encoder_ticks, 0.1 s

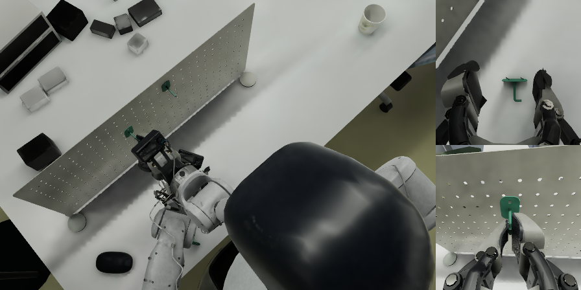R joints -74 -98 45 -110 -110 37 47, 483 32 322, 98 8 -19, 7 -99 -9, 3. L joints 63 -67 -33 -97 67 -4 -33, 394 -53 83, 47 -65 -60, -85 -53 -9, 61. Camera 140 91 1248, 21 -20 -96, -68 -73 0
1205,934,2559,797,792,2469,2586,3,2769,1288,1668,943,2816,2000,1669,61

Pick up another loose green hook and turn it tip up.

1230,904,2552,844,749,2484,2601,0,2764,1261,1674,965,2832,2001,1634,62
